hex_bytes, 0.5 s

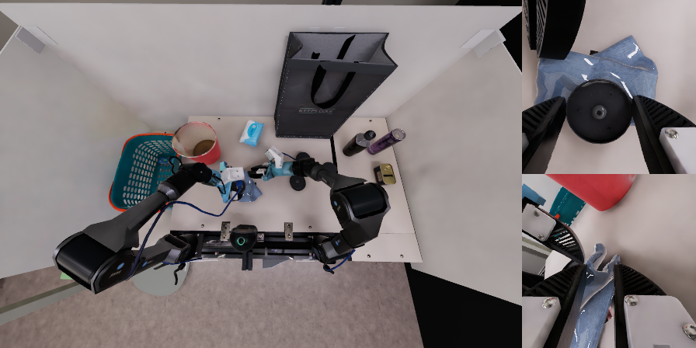R -41 637 199, -90 42 5, 36 67 65, 29. L -102 638 134, 42 91 1, 16 -6 -99, 72. Camera 690, 0 96 28, 100 0 0

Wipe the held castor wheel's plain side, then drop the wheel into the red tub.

800800800800800800B3E80D78A7F28098037FB69F
